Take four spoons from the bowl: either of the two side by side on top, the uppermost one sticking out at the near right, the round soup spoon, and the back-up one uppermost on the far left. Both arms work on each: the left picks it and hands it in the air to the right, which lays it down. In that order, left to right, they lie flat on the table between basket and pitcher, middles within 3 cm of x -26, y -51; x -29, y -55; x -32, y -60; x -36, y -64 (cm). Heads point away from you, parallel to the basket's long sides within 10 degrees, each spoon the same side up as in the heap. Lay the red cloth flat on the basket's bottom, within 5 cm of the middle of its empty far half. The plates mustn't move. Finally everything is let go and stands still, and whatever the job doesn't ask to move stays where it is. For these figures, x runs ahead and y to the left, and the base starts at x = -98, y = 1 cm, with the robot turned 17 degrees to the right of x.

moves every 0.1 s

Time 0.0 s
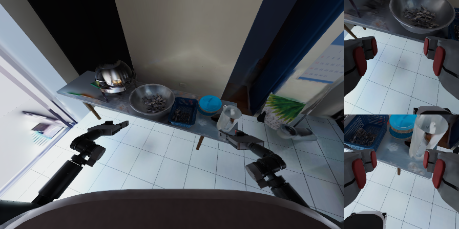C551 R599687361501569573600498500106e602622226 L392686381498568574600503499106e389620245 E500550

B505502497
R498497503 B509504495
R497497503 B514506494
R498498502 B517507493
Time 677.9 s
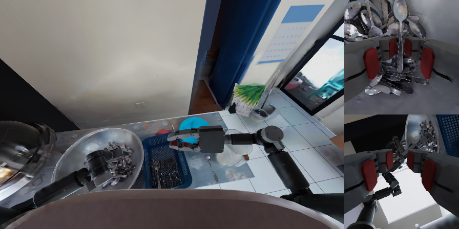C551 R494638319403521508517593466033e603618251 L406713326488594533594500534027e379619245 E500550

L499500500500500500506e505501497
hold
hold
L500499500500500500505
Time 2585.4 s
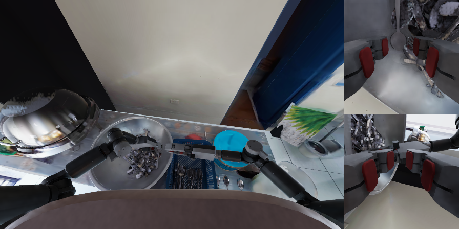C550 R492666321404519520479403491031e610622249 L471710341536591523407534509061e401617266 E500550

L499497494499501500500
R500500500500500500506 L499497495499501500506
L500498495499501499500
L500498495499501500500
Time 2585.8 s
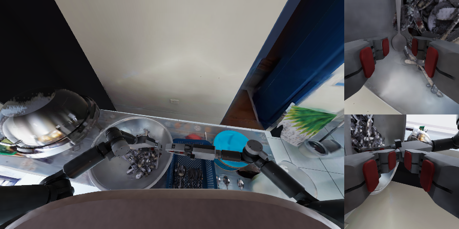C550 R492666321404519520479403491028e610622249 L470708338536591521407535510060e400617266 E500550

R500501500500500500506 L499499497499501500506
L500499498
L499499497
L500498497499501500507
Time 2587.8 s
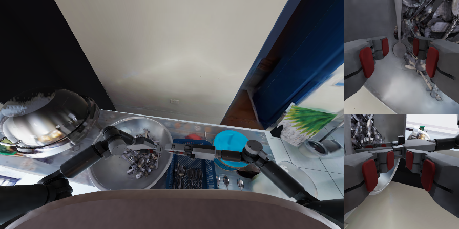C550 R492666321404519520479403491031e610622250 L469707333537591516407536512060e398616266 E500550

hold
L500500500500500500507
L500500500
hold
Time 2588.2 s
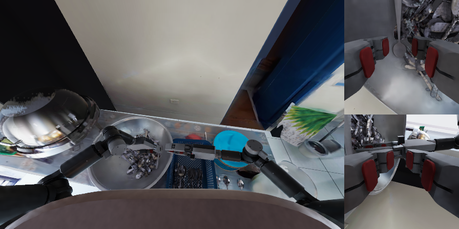C550 R492666321404519520479403491029e610622250 L469707333537592516407535512059e398616266 E500550

L500500500500500500507
hold
hold
L501500500500500500506
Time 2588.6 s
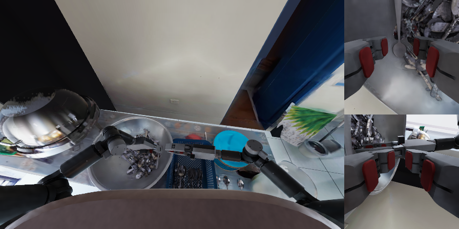C550 R492666321404519520479403491028e610622250 L469707333537591516407535512059e398616266 E500550

hold
R500500500500500500506
hold
hold
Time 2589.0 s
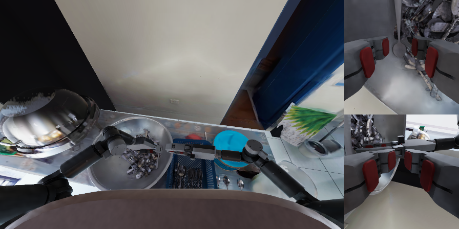C550 R492666321404519520479403491025e610622250 L469707333537592516407535512056e398616266 E500550

R500501500500500500506 L500500500500500500506
hold
hold
R500500500500500500505 L500500500500500500506
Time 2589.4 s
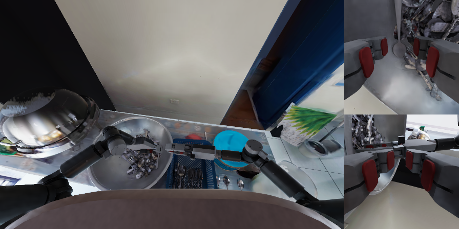C550 R492666321404519520479403491030e610622250 L469707333537591516407535512063e398616266 E500550

hold
hold
L500500501500500500507
hold
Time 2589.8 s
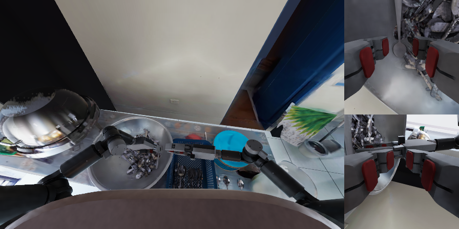C550 R492666321404519520479403491029e610622250 L469707333537591516407536512058e398616266 E500550

hold
L501500500500500500506
hold
hold
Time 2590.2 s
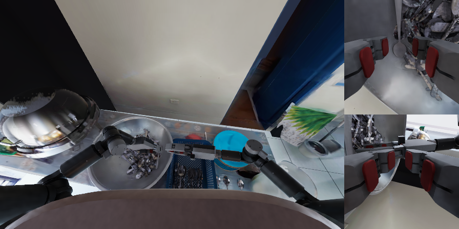C550 R492666321404519520479403491028e610622250 L469707333537591516407536511061e398616266 E500550

L500500500500500500505
R500500500500500500505
hold
hold
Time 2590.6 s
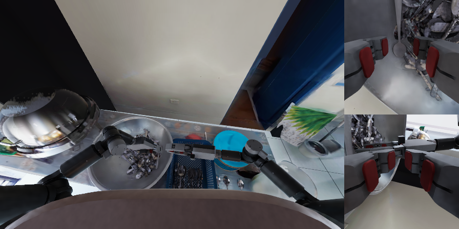C550 R492666321404519520479403491026e610622250 L469707333537591516407536511062e398616266 E500550

R500500500500500500506
L500500500500500500505
hold
R501500500500500500506
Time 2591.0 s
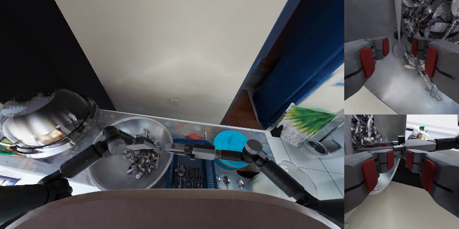C550 R492666321404519520479403491031e610622250 L469707333537592516407535511059e398616266 E500550

L500501500500500500506
hold
R500500500500501500507
L500500500500500500507
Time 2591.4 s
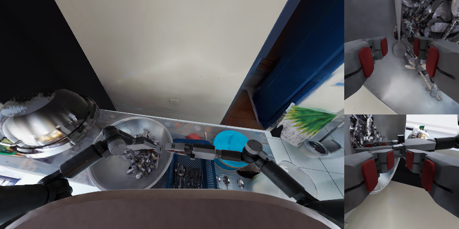C550 R492665322404518520479403491032e610622249 L469707333537592516407535511063e398616266 E500550

hold
R500500500500500500506
L501500500500500500507
hold
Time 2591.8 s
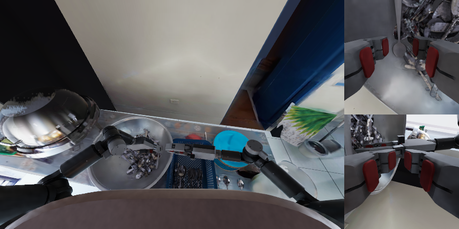C550 R492666321404518520479403491024e610622249 L469707333537592516407535511059e398616266 E500550

R500500500500500500506
L500500500500500500507
hold
R500500500500500500505
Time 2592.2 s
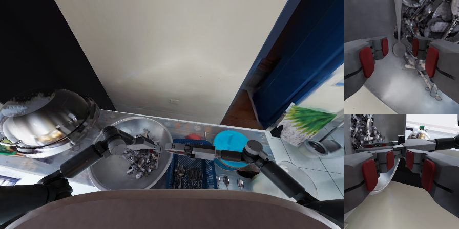C550 R492666322404518520479403491033e610622249 L469707333537592516407535511060e398616266 E500550

hold
hold
R501501500500500500505
hold
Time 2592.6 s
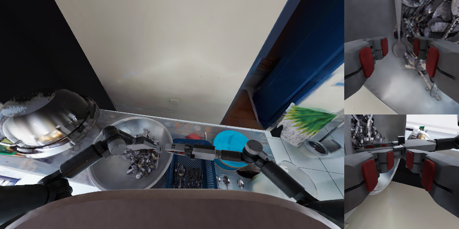C550 R492666321404519520479403491029e610622249 L469707333537592516407535511059e398616266 E500550

hold
hold
hold
hold
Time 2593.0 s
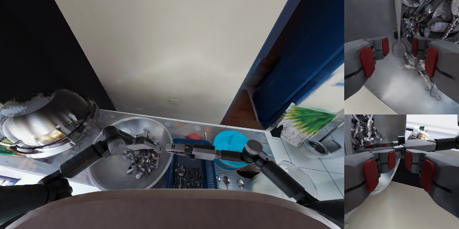C550 R492666321404519520479403491026e610622249 L469707333537592516407535511056e398616266 E500550

L500500500500501500505
hold
hold
L501500500500500500507
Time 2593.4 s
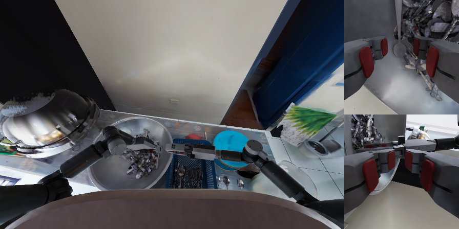C550 R492666321404519520479403491029e610622249 L469707333537591516407536512061e398616266 E500550

R500500500500500500506 L501500500
hold
L500500501500500500508
R500500500500500500506
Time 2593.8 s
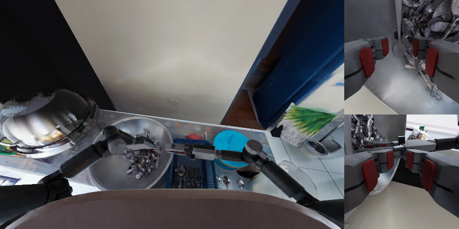C550 R492666321404519520479403491033e610622249 L469707333537591516407536512059e398616266 E500550

hold
L500501500500500500507
R500500500500500500506
hold
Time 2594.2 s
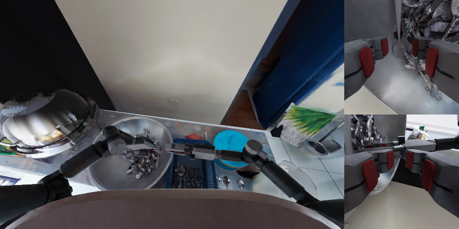C550 R492666321404519520479403491029e610622249 L469707333537592516407535512061e398617266 E500550

L500500500500500500505
L502502502503499499460
R500500500500500500505 L503505504506498499464
L503507501506498499509
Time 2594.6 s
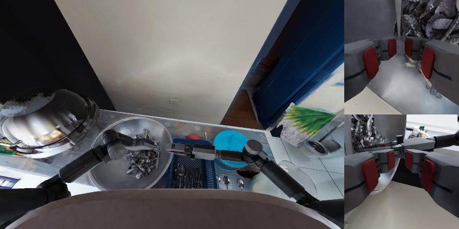C550 R492666321404519520479403491027e610622250 L470708335538590522407536512021e398619262 E500550

L503505501504498499500
R500500500500500500507 L502505501504498499500
L502504502504498499506
L502505501504499500500
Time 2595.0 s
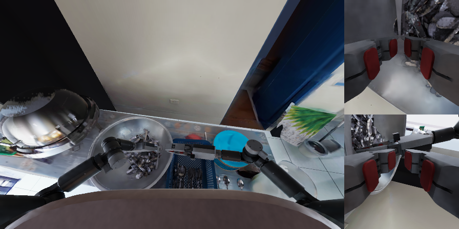C550 R492666321404519520479403491025e610622250 L471709336538588528407536511022e397621257 E500550

R500500500500500500505 L502504502504499500500
L502503500503499499500
L502503500
R501500500500500500505 L501503500502499500500
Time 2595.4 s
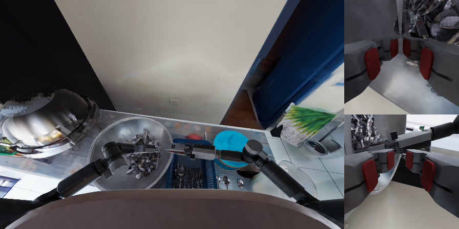C550 R492666321404519520479403491032e610622250 L471710337538586533408536512019e397623253 E500550

L501502502
L502502500502499499500
L501501501
L500503499502499500500
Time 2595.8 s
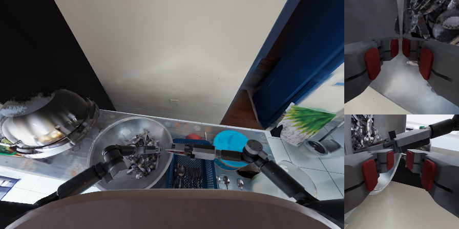C550 R492666321404519520479403491030e610622250 L472711337538585537408537512020e398624250 E500550

L501502501
L501503500501499500500
R500501500500500500505 L501502502502499499500
L502502501502499499500
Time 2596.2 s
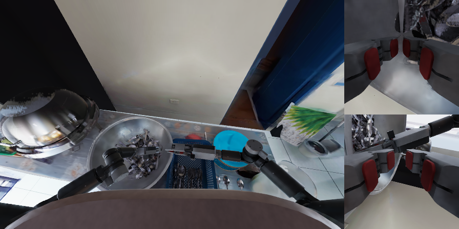C550 R492666321404519520479403491027e610622250 L473711338538583540408537512021e398624248 E500550

L501503500502499500500
R500500500500500500506 L501503500502500500500
L501502500502500499500
L500501501501499500505
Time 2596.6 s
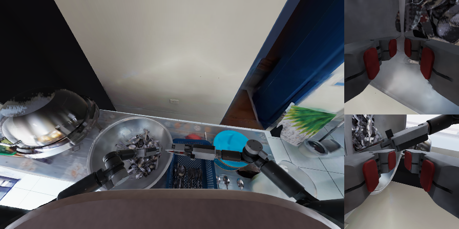C550 R492666321404519520479403491028e610622250 L473712338539582542408537512023e399625245 E500550

R500500500500500500505
hold
hold
hold
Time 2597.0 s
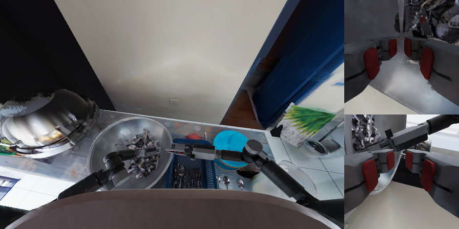C550 R492666321404519520479403491030e610622250 L473712338538582543408537512023e399625245 E500550

R500500500500500500505
hold
L500500500500500500506
R500500500500500500506
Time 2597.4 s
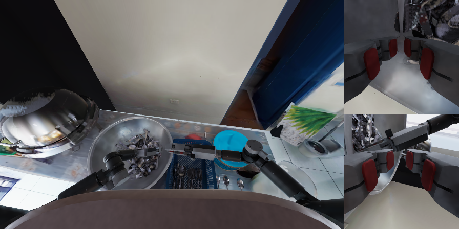C550 R492666321404519520479403491031e610622250 L473712338538582543408537512021e399625245 E500550

hold
hold
R500501500500500500507
hold
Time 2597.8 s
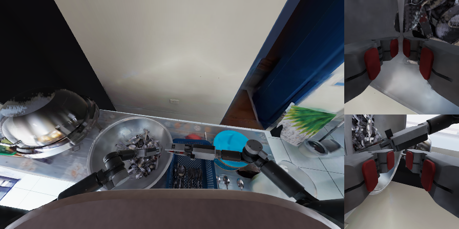C550 R492666321404519520479403491031e610622250 L473712338538582543408537512019e399625245 E500550

hold
R500500500500500500506
hold
hold
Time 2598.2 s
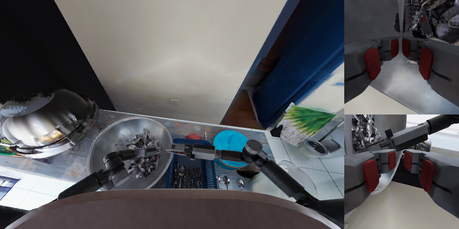C550 R492666321404519520479403491028e610622250 L473712338538582543408537512021e399625245 E500550

R500500500500500500506 L500500500500500500505
hold
hold
hold
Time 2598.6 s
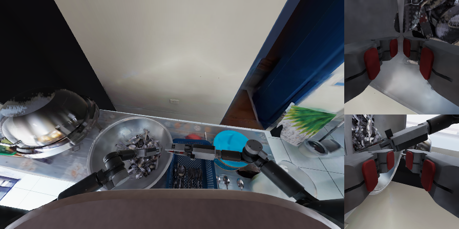C550 R492666321404519520479403491032e610622250 L473712338538582543408537512022e399625245 E500550

hold
hold
hold
L500500500500500500505
